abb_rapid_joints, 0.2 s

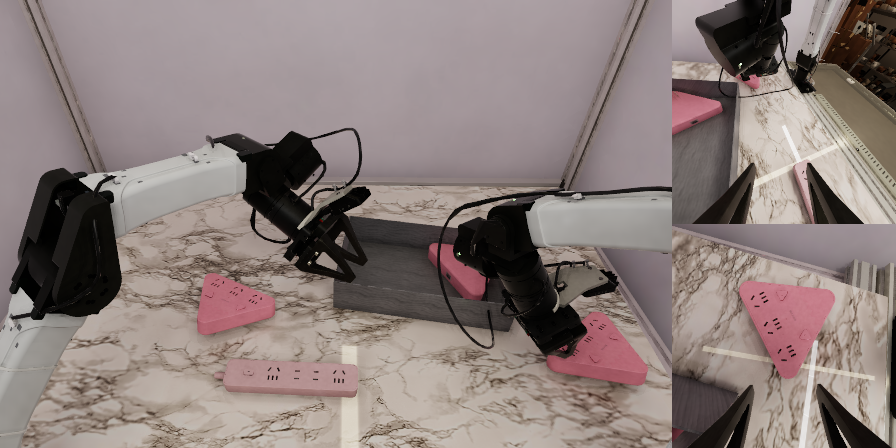R joints 31 102 67 -73 27 112, 249 -345 71, 0 -53 -85, -98 -19 12, 64. L joints -40 136 124 -61 62 54, 296 -35 169, -45 -78 -44, -89 38 24, 51. Camera -168 -8 632, 77 0 -64, 1 -100 1
T_ROB_R: MoveAbsJ [31.1,102.2,67.4,-73.0,27.3,111.9], vmax, fine, tool0;
T_ROB_R: g_MoveTo 64.4;
T_ROB_L: MoveAbsJ [-40.2,135.6,124.3,-60.8,62.3,53.6], vmax, fine, tool0;
T_ROB_L: g_MoveTo 50.6;

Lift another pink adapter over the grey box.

T_ROB_R: MoveAbsJ [31.0,101.1,65.8,-74.3,29.0,113.0], vmax, fine, tool0;
T_ROB_R: g_MoveTo 63.5;
T_ROB_L: g_MoveTo 51.0;
